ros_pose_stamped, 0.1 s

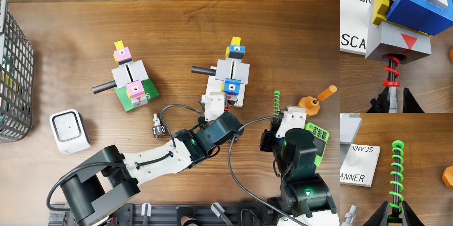R 245 -251 147, 82 -8 -57, -10 -100 1, 14. L 280 -129 93, 61 -48 -63, -17 -86 49, 13. Camera 30 32 906, 30 1 -95, 0 -100 -1
right_pose: {position: {x: 0.2453, y: -0.2508, z: 0.1469}, orientation: {x: 0.885, y: -0.043, z: 0.463, w: 0.025}}
right_gripper: {position: 0.0141}
left_pose: {position: {x: 0.2797, y: -0.1292, z: 0.0929}, orientation: {x: 0.903, y: 0.007, z: 0.338, w: 0.266}}
left_gripper: {position: 0.0125}

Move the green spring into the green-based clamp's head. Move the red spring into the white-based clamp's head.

right_pose: {position: {x: 0.2455, y: -0.2506, z: 0.1468}, orientation: {x: 0.885, y: -0.042, z: 0.463, w: 0.025}}
right_gripper: {position: 0.0000}
left_pose: {position: {x: 0.2726, y: -0.1223, z: 0.0985}, orientation: {x: 0.900, y: 0.017, z: 0.345, w: 0.267}}
left_gripper: {position: 0.0000}
